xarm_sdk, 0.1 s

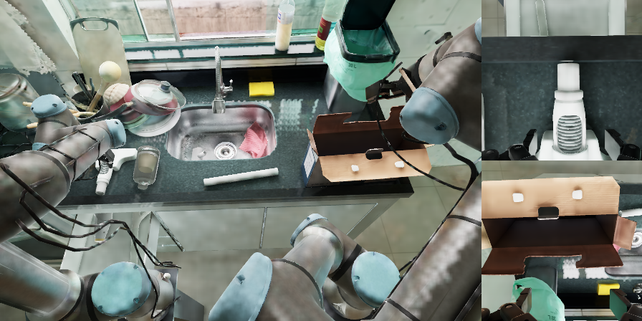R 369 -351 419, 48 1 -88, 0 100 1, 88. L 428 516 68, 0 0 -100, 1 100 0, 78. Camera -101 5 917, 53 0 -85, -3 -100 -2
right.set_servo_cartesian([369.1, -350.8, 418.9, 179.5, 28.8, 179.9])
right.set_gripper_position(849)
left.set_servo_cartesian([427.8, 516.3, 68.3, -180.0, 0.0, 179.6])
left.set_gripper_position(754)

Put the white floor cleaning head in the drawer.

right.set_gripper_position(850)
left.set_servo_cartesian([426.8, 516.1, 45.5, -180.0, -0.1, 179.6])
left.set_gripper_position(701)
